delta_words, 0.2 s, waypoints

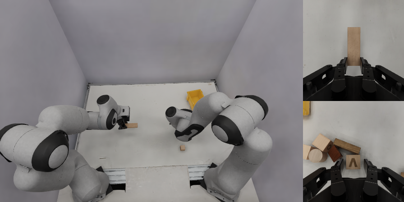R 237 1140 498, 36 93 7, 18 0 -98, 45. L -171 1037 490, 23 97 3, 3 2 -100, 28. Camera 1168, 1 84 55, 100 -1 0

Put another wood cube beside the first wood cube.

R right 0 close 40 L right 0 close 28
